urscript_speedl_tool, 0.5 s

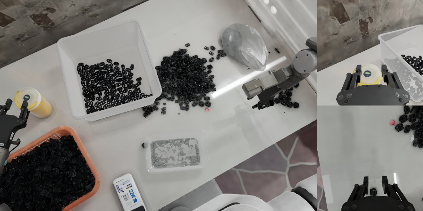R 323 930 289, -33 93 -16, -38 2 92, 28. L -419 805 243, 13 19 97, 99 0 -13, 40. Camera 1016, 0 96 28, 100 0 0

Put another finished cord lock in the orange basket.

speedl(in_tool([-0.091, -0.003, -0.020, -0.05, -0.06, 0.03]), a=5) # right
rq_move(158) # right
speedl(in_tool([0.000, 0.000, 0.000, 0.00, 0.00, 0.00]), a=5) # left
rq_move(115) # left
